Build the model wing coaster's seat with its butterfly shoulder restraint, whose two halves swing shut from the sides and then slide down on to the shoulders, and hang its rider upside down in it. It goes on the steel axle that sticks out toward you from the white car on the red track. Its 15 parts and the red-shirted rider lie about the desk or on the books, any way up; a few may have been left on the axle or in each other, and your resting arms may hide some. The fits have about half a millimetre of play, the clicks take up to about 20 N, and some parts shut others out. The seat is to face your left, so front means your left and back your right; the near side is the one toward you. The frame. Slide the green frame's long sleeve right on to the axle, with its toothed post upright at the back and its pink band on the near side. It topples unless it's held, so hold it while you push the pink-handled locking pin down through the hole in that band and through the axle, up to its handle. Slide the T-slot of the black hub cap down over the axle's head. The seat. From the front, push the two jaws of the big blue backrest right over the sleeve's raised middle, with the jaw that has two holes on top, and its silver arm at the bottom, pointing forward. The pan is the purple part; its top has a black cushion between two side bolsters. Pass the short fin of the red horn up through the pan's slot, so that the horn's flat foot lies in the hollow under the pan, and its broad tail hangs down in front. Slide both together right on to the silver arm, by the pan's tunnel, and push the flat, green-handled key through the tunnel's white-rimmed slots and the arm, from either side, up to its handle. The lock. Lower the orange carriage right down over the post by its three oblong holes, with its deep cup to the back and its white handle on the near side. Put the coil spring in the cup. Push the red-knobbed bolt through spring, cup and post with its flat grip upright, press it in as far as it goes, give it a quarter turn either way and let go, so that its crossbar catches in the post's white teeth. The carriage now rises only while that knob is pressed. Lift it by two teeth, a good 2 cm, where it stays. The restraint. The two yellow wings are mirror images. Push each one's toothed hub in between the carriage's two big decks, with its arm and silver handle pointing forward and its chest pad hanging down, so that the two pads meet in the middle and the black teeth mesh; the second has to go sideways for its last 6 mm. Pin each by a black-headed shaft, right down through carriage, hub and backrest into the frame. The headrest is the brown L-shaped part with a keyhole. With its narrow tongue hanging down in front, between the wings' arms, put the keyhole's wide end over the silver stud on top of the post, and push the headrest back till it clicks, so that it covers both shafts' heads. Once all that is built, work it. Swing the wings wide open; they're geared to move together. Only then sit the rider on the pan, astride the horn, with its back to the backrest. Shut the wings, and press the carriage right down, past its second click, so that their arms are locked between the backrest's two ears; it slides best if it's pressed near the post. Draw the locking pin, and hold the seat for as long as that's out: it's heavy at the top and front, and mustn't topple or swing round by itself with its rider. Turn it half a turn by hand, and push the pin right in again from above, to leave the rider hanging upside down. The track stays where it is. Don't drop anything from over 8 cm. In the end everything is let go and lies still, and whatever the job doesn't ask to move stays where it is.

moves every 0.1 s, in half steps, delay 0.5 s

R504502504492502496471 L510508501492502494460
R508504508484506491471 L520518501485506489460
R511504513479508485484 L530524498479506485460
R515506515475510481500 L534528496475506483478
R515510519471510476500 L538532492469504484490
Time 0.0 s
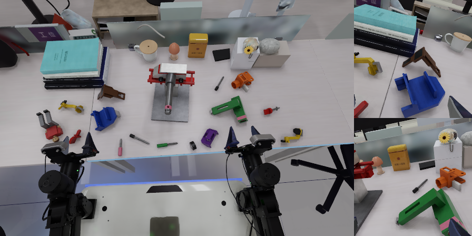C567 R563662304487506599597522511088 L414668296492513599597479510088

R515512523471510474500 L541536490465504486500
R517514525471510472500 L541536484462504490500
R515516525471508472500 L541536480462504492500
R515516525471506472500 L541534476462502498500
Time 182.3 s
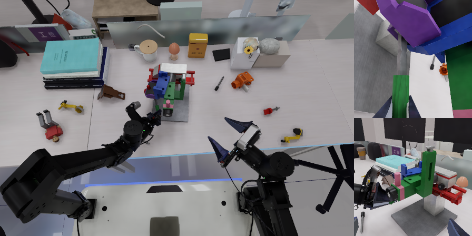C567 R534640295426499567567503574086 L487675325545533583560420499014

L496534494488500507500
L496534494488500507500
L496532494490500505500
L496530494490500505500
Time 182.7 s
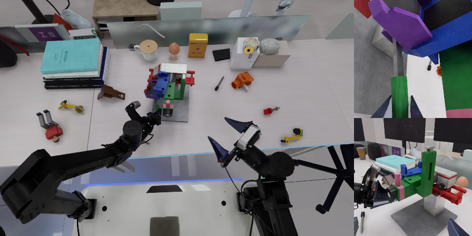C567 R534640295426499567567503574086 L488668326546524585556418492026

L498524494492500504500
L498518494494500504500
L500506498
hold
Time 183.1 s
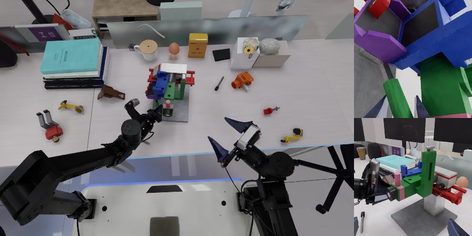C567 R534640295426499567567503574086 L488669326546525585557418494026

hold
hold
hold
hold
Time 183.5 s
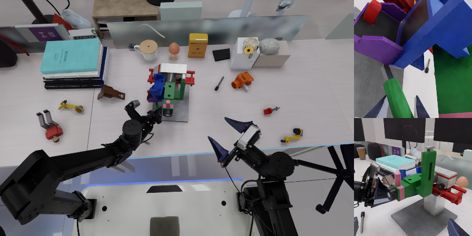C567 R534640295426499567567503574086 L488672326545529584559419497026

hold
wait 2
R491476514496498496460
R483452525490496491460
R474436539489492487460
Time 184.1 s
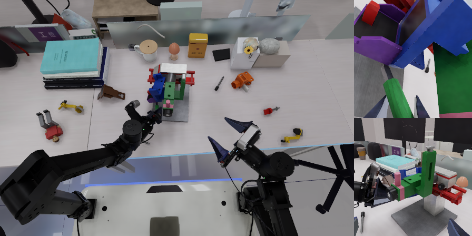C567 R534640295426499567567503574086 L488673326545529584559419497026

R469440548487492483475
R463448558485492481488
R459454560485490479500
R457466558487490481500
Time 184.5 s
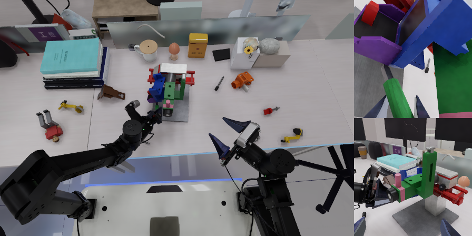C567 R532635297425502566566504575053 L488672326545529584559419497026

R457476552489490481500
R466486540491492486500
R464492540491492486500
R456494546491490484500
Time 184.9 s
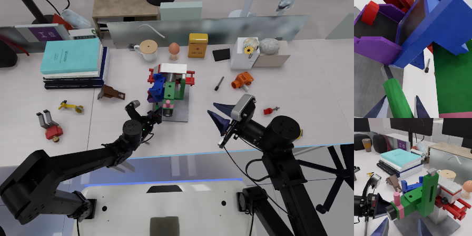C567 R525623308422517560561504579029 L488672326545529584559419497026

R460498538493492486500
R458504536493492484500
R452506540493488482500
R458510534493490486500
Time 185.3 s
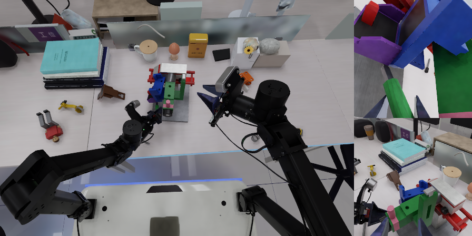C567 R518619318420528553557504582029 L488672326545529584559419497026

R456520530493490484500
R448520531493488484500
R455520526493488486500
R457528522493488484500
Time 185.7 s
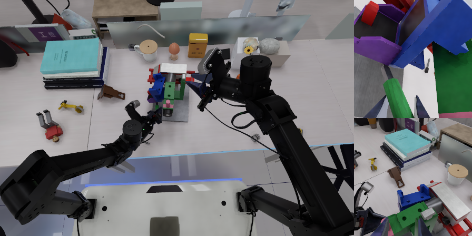C567 R508618327420539546551503586029 L488672325545529584559419497026

R449530521495488484500
R453532516495488486500
R455538514493488484500
R453540514495486484500
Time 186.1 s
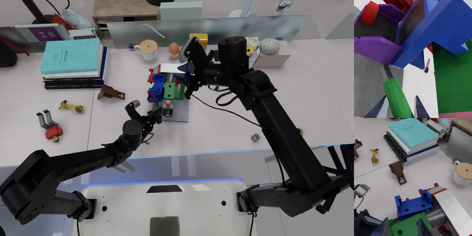C567 R498623334422549537545503589029 L488672325545529584559419497026

R458538506495488486500
R460544502495488486500
R456546502495486486500
R460544500495486486500
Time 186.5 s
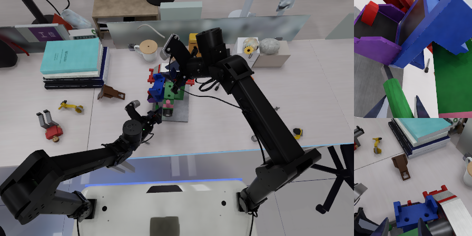C567 R490628339424557531539503592029 L488672325545529584559419497026

R468542494495488486500
R476534493497490490500
R478528493498492492500
R482524493498492492500
